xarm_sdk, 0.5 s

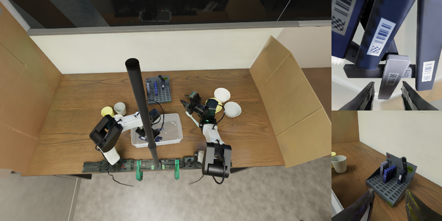R 333 -168 234, 70 71 -10, 71 -69 11, 39. L 217 96 26, 12 20 -97, -83 56 1, 35. Camera -166 -43 1007, 48 -2 -88, -4 -100 0
right.set_servo_cartesian([333.3, -168.0, 233.6, 132.6, -81.2, 93.0])
right.set_gripper_position(354)
left.set_servo_cartesian([216.9, 96.5, 25.8, 179.2, 13.2, -124.4])
left.set_gripper_position(321)

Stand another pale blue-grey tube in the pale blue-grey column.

right.set_servo_cartesian([333.4, -168.0, 233.8, 133.2, -81.2, 92.4])
right.set_gripper_position(357)
left.set_servo_cartesian([217.0, 96.5, 25.8, 179.3, 13.1, -124.5])
left.set_gripper_position(161)
